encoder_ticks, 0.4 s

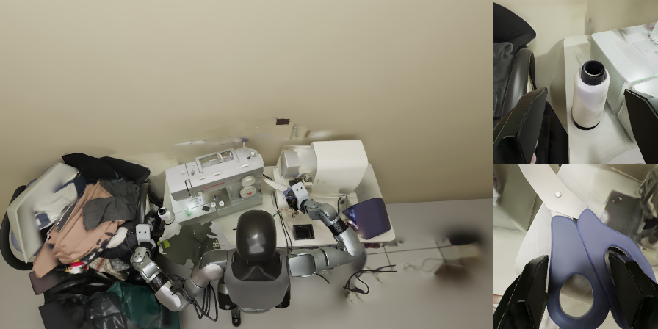R joints -39 -75 8 -26 96 61 -14, 295 -158 144, 60 33 -73, 49 -87 1, 48. L joints 27 41 63 -3 -42 23 -53, 172 412 139, 94 -4 -33, -3 -100 2, 60. Camera -132 46 1182, 49 0 -87, 3 -100 2
1609,1189,2143,1747,3142,2747,1884,48,2350,2512,2762,2019,1566,2314,1447,60

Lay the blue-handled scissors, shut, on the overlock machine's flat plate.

1580,1212,2187,1773,3143,2753,1854,6,2350,2512,2762,2019,1566,2314,1447,61
